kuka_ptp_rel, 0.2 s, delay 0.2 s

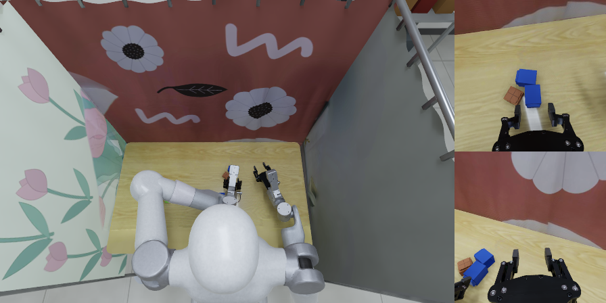R joints -25 14 -4 -115 4 13 12, 441 -157 138, 91 33 -26, 36 -93 8, 41. L joints -72 12 119 -106 -110 -22 77, 395 -23 72, 70 -8 -71, -11 -99 0, 44. Camera 13 -3 1288, 41 1 -91, 0 -100 -1

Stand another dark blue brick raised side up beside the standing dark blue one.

R: GRIP(42.6)
L: PTP_REL {A1 -0.03, A2 -0.05, A3 -0.06, A4 -0.07, A5 -0.05, A6 -0.08, A7 0.06}
L: GRIP(44.3)
